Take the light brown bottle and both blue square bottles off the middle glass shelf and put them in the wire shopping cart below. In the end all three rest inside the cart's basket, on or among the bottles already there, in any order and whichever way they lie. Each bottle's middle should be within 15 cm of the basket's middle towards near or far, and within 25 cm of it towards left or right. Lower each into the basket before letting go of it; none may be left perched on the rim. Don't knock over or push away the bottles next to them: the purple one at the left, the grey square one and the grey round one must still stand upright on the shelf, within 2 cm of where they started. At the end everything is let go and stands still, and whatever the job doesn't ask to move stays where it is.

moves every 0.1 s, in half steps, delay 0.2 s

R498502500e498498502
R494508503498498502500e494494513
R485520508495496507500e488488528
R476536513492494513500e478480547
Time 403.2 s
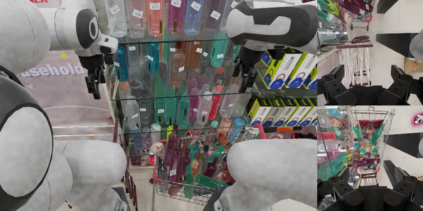C547 R570623387498600499497499400085e571536270 L444626383501600494500494400085e446536270

R467554523486490520500e469472575
R462572531485488526500e465464601
R457588542482488531500e466460627
R452600549483488537500e473462651
R445608556483490543500e484466670
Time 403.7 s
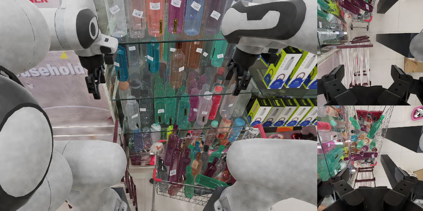C547 R564628388488599494502494400085e568534277 L444626383501600494500494400085e446536270

R439614560486492550500e498474682
R434620563489494556500e513486692
R430622566494498561500e532498698
R427620570498504565500e554512699
R423616575503510568500e574528694
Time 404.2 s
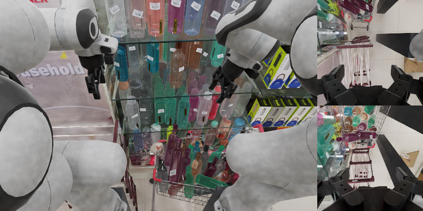C547 R552646395461591486510489401085e565529301 L444626383501600494500494400085e446536270

R424610579509518567500e591544686
R426602584513524567500e608560675
R427586592519532568500e628574659
R430566600523540570500e648586640
R439550607525548565500e657600619
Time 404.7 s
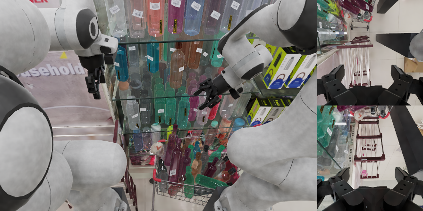C547 R537665406427568495504497400085e575533330 L444626383501600494500494400085e446536270

R450534611524552561500e660610598
R461518614523556555500e659616576
R473502617521558550500e656622554
R487490615518560546500e652624535
R501478613515558540500e643624517
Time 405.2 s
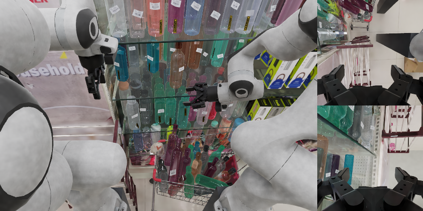C547 R527671423411535529472508404085e599548348 L444626383501600494500494400085e446536270

R512470607513556537500e634622505
R521466600510554533500e620618494
R528464589508548529500e607612486
R530466577505542526500e593604484
R528470563503536520500e576592482
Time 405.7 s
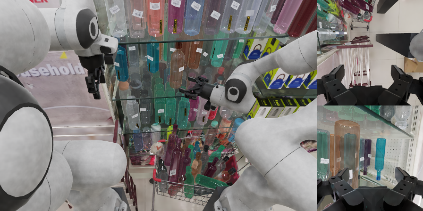C547 R528665442422511561439506421085e620564350 L444626383501600494500494400085e446536270

R523478549502528516500e560578484
R515486534499520510500e545562488
R507496521499512506500e529546494
R502500514499508504500
R499504510
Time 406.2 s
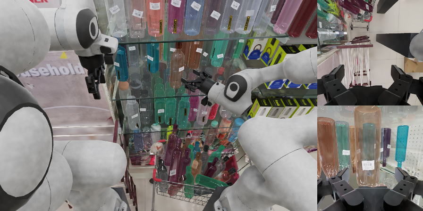C547 R533659451433502575425501433085e630575347 L444626383501600494500494400085e446536270

R499504508
R499504506
R499504506
R499504504
R501504504
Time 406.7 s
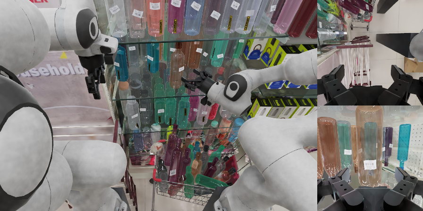C547 R534659452435501576424500435085e631576347 L444626383501600494500494400085e446536270

R502502502
R502502502
hold
hold
hold
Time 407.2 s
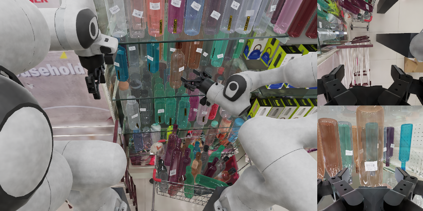C547 R534660453436501577423499436085e633580347 L444626383501600494500494400085e446536270

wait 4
R486506520
R473512540502498500500
R454520563
R437530577
R432534578
R435534571
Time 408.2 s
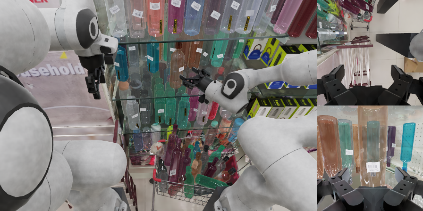C547 R531659457436500577423500436085e631581350 L444626383501600494500494400085e446536270

R448532561
R462528551
R475524542
R482520533
R489518524
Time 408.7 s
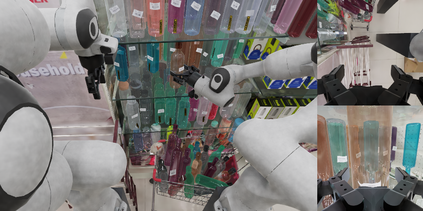C547 R520662468435500576424500435085e624586362 L444626383501600494500494400085e446536270

R492514517
R493512511500502500460
R495512509500502500460
R495512507500502500460
R493510507500500500460
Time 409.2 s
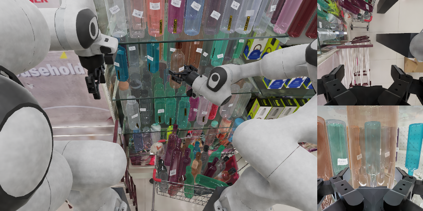C547 R519663471435500576424499435075e622588364 L444626383501600494500494400085e446536270

R495510505500500500460
R495510505500500500460
R498510502500500500460
R500510500
R502510498
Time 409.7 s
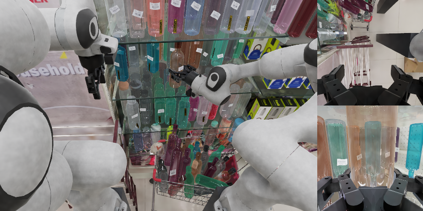C547 R518663472435500576424500435064e621589365 L444626383501600494500494400085e446536270

R502510498
R502510498
R503490492
R506470487
R506472487
R506472487
R506472485
R506472485
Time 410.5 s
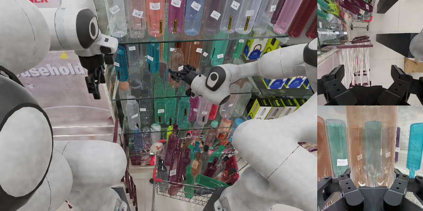C547 R518663473436500577423499436064e621589365 L444626383501600494500494400085e446536270

R506472485
R506472485
R506474485
R506482485
R504490487
R501496492
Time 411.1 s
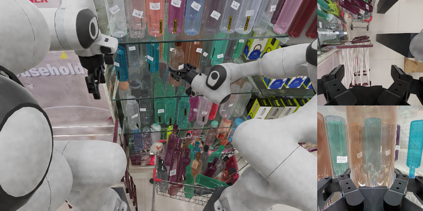C547 R519661472436500577423499436064e622588364 L444626383501600494500494400085e446536270

hold
hold
R499500504
R499502506
R499502506
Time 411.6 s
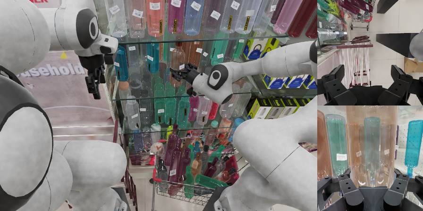C547 R519659470435501576424500435064e623586362 L444626383501600494500494400085e446536270

R499502506
R499502506
R499502506
R499502506
R499502506
R499502506
R499502506
R499502504
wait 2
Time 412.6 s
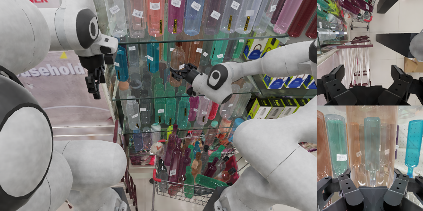C547 R519660471435500576424500435064e622586363 L444626383501600494500494400085e446536270

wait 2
R507500491
R514500484
R532498464
R547496443
R568492406500496498490
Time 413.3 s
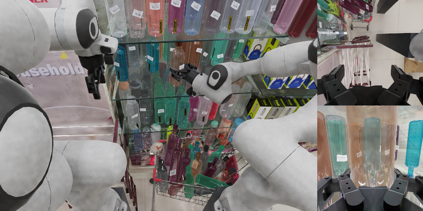C547 R519660471436501576424500436064e623585362 L444626383501600494500494400085e446536270

R583488376497492496490
R589484347495484493490
R590482327491478489490
R585498319485476482490
R581516318481476476490
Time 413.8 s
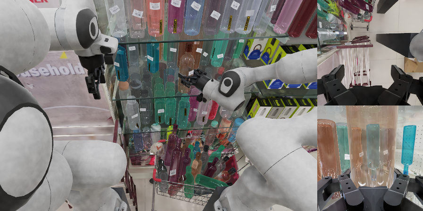C547 R532661458434502575425499434064e630581351 L444626383501600494500494400085e446536270

R572552329476482473490
R564582344472488471490
R556614361470494470490
R554636376470500468490
R554646386472504467490
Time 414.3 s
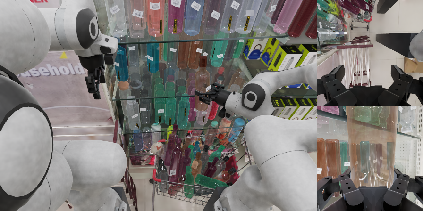C547 R549669431430520568430498428064e635569332 L444626383501600494500494400085e446536270

R553652394473506467490
R549654399472508467490
R544656403472506469490
R536660419472506469490
R532668435472506471490
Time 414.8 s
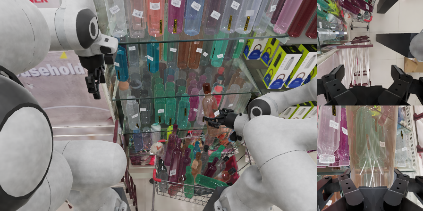C547 R562697412440546566425498434064e635570333 L444626383501600494500494400085e446536270

R521682457472506473490
R510694472471506476490
R500706482471504478490
R494712487471504478490
R492714487471504478490
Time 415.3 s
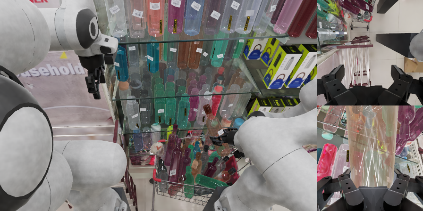C547 R573726402457567561419502442064e633580346 L444626383501600494500494400085e446536270

R494714487471504478490
R492704485475504481490
R492694485478502485490
R487672481485500490490
R485654480487498496490
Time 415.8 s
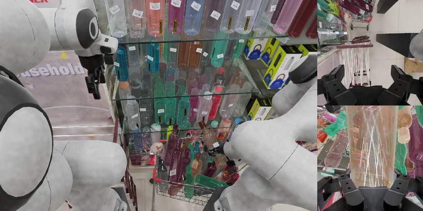C547 R577761402472581552415505447064e625604365 L444626383501600494500494400085e446536270

R483630478490498497490e463618511
R483612476490498499490e465602507
R481590476492498501490
R477572479492498503490
R475554479493496505490
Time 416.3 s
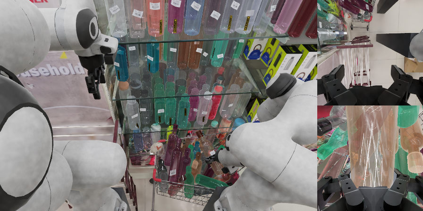C547 R578784403477584550415508448064e618623370 L444626383501600494500494400085e446536270

R477542479493496505490e471536510
R479532477493496505490e475524509
R481524476495496505490
R477518479495496505490
R479516479497496504490
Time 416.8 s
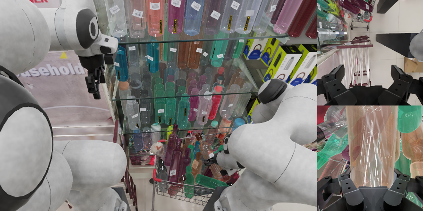C547 R578790403477584549415507448064e614629371 L444626383501600494500494400085e446536270

R479516479497496504490
R481516476497496504490
R481514478496498503490
R486512484
R491508489
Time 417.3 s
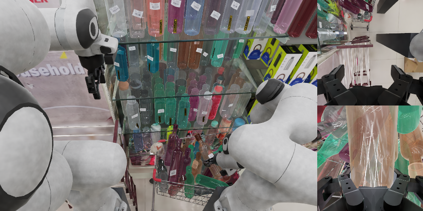C547 R577791402476584548415506447064e613630371 L444626383501600494500494400085e446536270

R496504499
hold
R501496504
R498496502
R498496500
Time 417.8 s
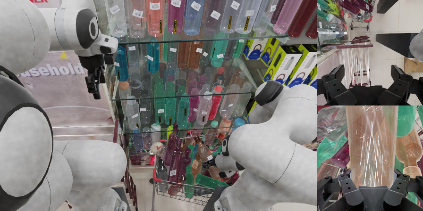C547 R575793400475585547415505447064e612632371 L444626383501600494500494400085e446536270

R498496500
hold
hold
hold
hold
hold
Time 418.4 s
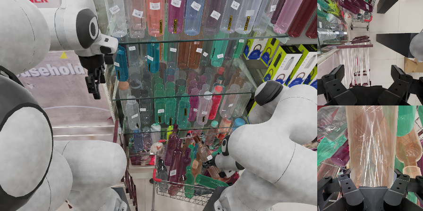C547 R575793400475585547416505447064e612631371 L444626383501600494500494400085e446536270

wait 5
R502498500500500500522
R502498498500500500522
R500498498500500500522
R500498498500500500513
hold
hold
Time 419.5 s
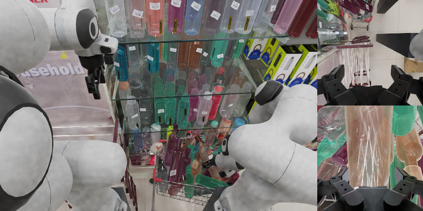C547 R575793400475585547416505446085e612631371 L444626383501600494500494400085e446536270

hold
hold
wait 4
R501492494
R505484489
R512462480
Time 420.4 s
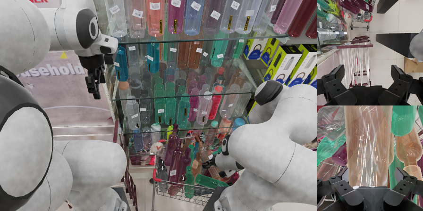C547 R575793400475585547416505446085e612631371 L444626383501600494500494400085e446536270

R517442474
R517408474504500503500e532408498
R513378478509498507500e541384493
R499344494516496512500
R487320508522494515500
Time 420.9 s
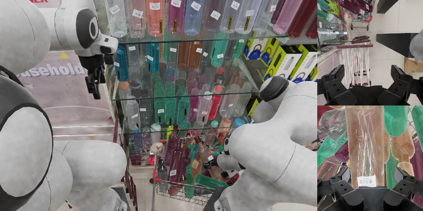C547 R576786397474585545416503446085e616624371 L444626383501600494500494400085e446536270

R471302522527492521500
R463292529529492524500
R460290530530492526500
R458290530528494527500
R456292530528494527500
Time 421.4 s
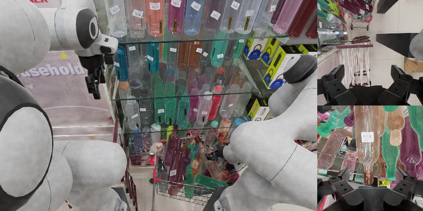C547 R573756399465577553418503442085e623600365 L444626383501600494500494400085e446536270

R454294532528492527500
R446300537528492529500
R439304542528492529500
R426316550528490529500
R413324556530490530500e461404449
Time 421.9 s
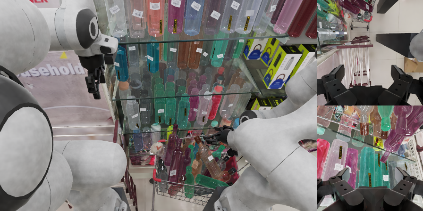C547 R564720406453562563421501439085e625574353 L444626383501600494500494400085e446536270

R401332563530488530500e461422461
R396336568530488532500
R396340570530488532500
R398342570528488533500
R399352578528490531500
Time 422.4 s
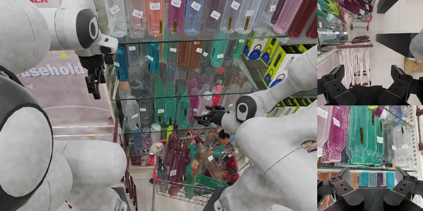C547 R547689417441541570424501435085e619558345 L444626383501600494500494400085e446536270

R402360583526492529500
R405390607524502527500
R409416633521510523500
R406454662517518520500
R396482679516522518500
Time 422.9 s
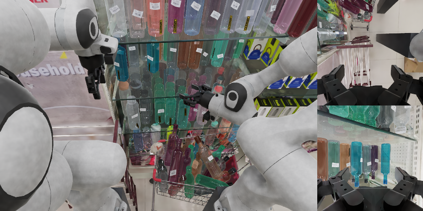C547 R529665431434519572427502432085e613554345 L444626383501600494500494400085e446536270

R394508691515526518500
R399528695513528521500
R410540687511528519500e473664633
R421544680508528517500e467666619
R438542657506522513500
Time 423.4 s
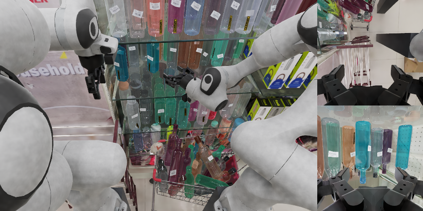C547 R510658459443507582418504443085e604563361 L444626383501600494500494400085e446536270

R452536637506518511500
R467530603503512510500
R478524578501508506500
R487518552499504504500e493554523
R493514537e498542516
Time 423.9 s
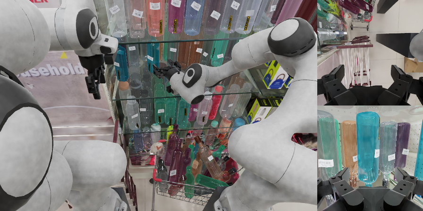C547 R500661481452501588412502452085e599581375 L444626383501600494500494400085e446536270

R496512529
R497510525
R497510523
R496510519
R496508513
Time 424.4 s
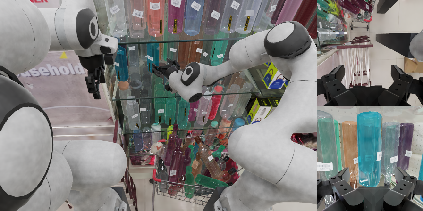C547 R499662484452501588412501452085e598584377 L444626383501600494500494400085e446536270

R495506507
R494502503
R494496499
R496494497
R497492496
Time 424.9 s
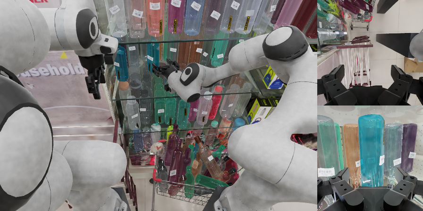C547 R499664487454501589411499454085e598588378 L444626383501600494500494400085e446536270

R499494496
R502496498
R502496498
R502496498
R502496498
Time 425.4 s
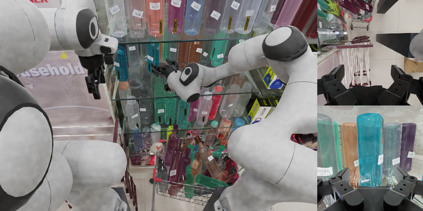C547 R498664487453501588412500453085e598588378 L444626383501600494500494400085e446536270

R502496498
R504496497
R502496498
R502498498
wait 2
R501502496
R501502496
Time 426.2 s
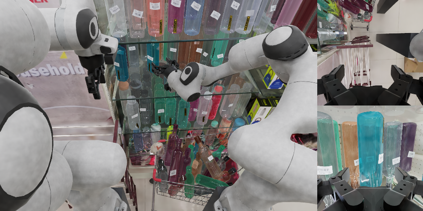C547 R498663487453501588412500453085e598588378 L444626383501600494500494400085e446536270

R501502496
R499502496
R499500496
hold
hold
hold
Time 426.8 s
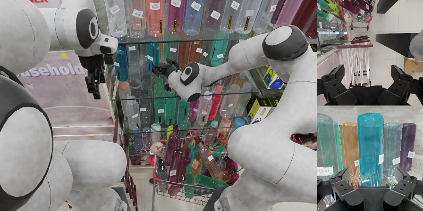C547 R498663486453501588412500453085e598588378 L444626383501600494500494400085e446536270

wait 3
R489502524
R480504547
R467506573
R456510593
R452514597e444578534
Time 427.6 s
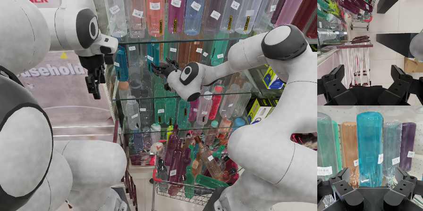C547 R497663488453500588412500453085e596588379 L444626383501600494500494400085e446536270

R454520595e448590533
R467530585
R478538576496506503500
R490540562497506504500
R495538551496506503500
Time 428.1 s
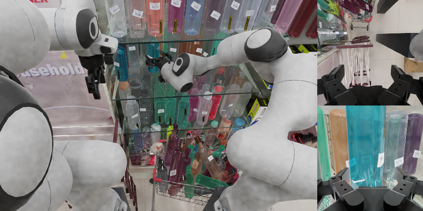C547 R489660500451500587413502451085e586592382 L444626383501600494500494400085e446536270

R499534540496504503500
R502530532496504503500e499564508
R503528526496504503460e505558507
R507528521496504503460
R511530519496506503460
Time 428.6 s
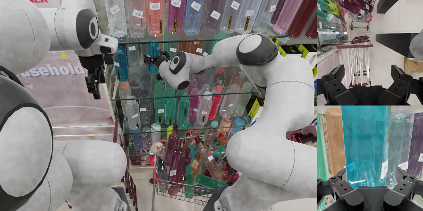C547 R486661506451499587413501451083e582597384 L444626383501600494500494400085e446536270

R513530519496506501460
R514530516496506501460
R514530514496504501460
R511530507496504501460
R506530501496502501460
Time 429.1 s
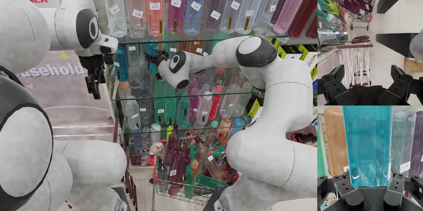C547 R486661508452499587413501452058e582599385 L444626383501600494500494400085e446536270

R501530494
R499528492
R497528490
R497528490
R500510486
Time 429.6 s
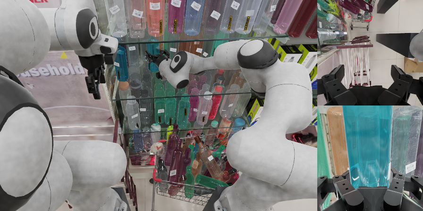C547 R487661510453498588412499453058e583603385 L444626383501600494500494400085e446536270

R502492482
R502492482
R502494482
R498494482
R495494480
R493494481
R496494484
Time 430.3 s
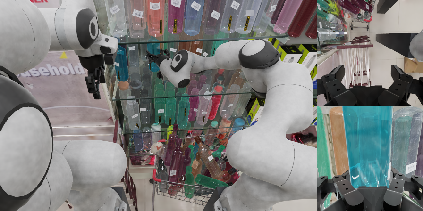C547 R488661509453500588412500453058e584602385 L444626383501600494500494400085e446536270

R501494490
R503494496
R506494499
R506494503
R503494504
